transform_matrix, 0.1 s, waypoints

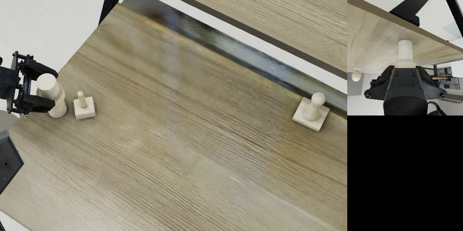R 296 276 64, 43 -70 -57, 85 53 0, 39. Camera 55 -78 748, 39 22 -89, 49 -87 0
matrix: -0.304 0.848 0.434 0.296 0.484 0.530 -0.696 0.276 -0.821 -0.002 -0.572 0.064; gripper: 0.039

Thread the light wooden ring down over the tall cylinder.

matrix: -0.292 0.852 0.435 0.296 0.494 0.524 -0.694 0.274 -0.819 0.012 -0.574 0.060; gripper: 0.000
